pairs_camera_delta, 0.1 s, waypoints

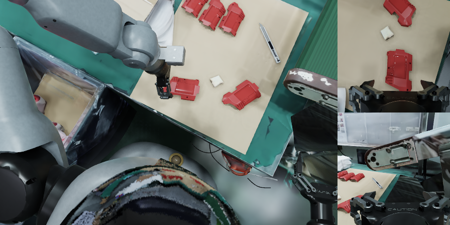R 399 114 805, 17 -89 42, 98 17 -5, 101. L 16 -99 956, 30 18 94, -9 98 -16, 101. Camera 993, 0 -17 -99

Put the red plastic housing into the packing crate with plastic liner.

L: position x=+10 y=+1 z=+6 rotation rx=+0.3 ry=-1.8 rz=+3.2
